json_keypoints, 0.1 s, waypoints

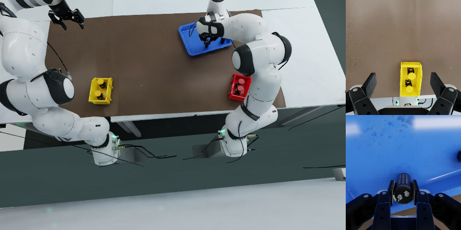R 605 -301 56, 1 0 -100, -9 -100 0, 31. L 514 450 340, -4 -4 -100, -4 -100 4, 87. Camera -243 -16 1138, 30 -2 -95, -6 -100 0
{"right": {"points": [603.3, -301.0, 175.5, 607.1, -275.5, 55.6, 602.6, -326.2, 55.4]}, "left": {"points": [519.2, 455.0, 460.0, 511.7, 396.7, 342.5, 516.0, 503.7, 337.9]}}

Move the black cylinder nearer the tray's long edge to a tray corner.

{"right": {"points": [597.0, -272.4, 205.5, 597.8, -262.3, 85.5, 595.5, -282.2, 85.5]}}
